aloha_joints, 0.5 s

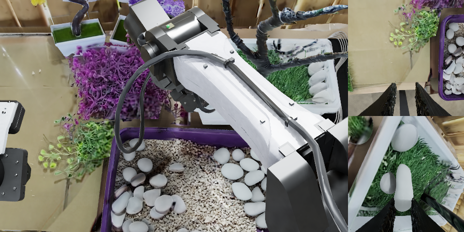R joints 32 124 110 -69 36 -2, 428 -74 133, 39 -45 -81, 41 -70 59, 21. L joints 7 67 58 -61 10 9, 251 234 169, 36 -12 -93, -8 -99 10, 26. Camera 36 6 762, 46 0 -89, 0 -100 0
[0.127, 1.162, 1.018, -1.069, 0.169, 0.153, 0.27, 0.562, 2.173, 1.915, -1.196, 0.625, -0.042, 0.22]

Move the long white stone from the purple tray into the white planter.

[0.127, 1.162, 1.018, -1.069, 0.169, 0.153, 0.28, 0.577, 2.159, 1.937, -1.267, 0.610, 0.015, 0.38]
